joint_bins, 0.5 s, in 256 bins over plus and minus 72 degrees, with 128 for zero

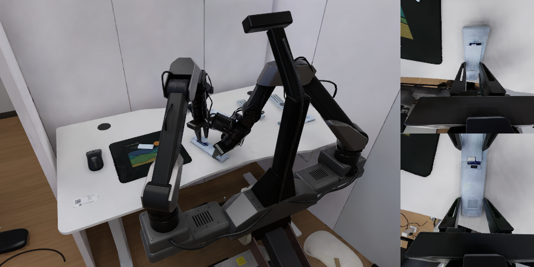R joints 64 132 -66 -2 -26 37, 242 38 18, 46 19 -87, 35 -94 -1, 49. L joints -37 138 -107 57 -2 -56, 323 74 50, -10 -6 -99, 34 -94 2, 27. Camera -472 418 694, 75 -31 -59, -39 -92 0

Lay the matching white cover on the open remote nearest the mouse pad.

128 128 128 128 128 128 100 128 131 129 124 128 128 57
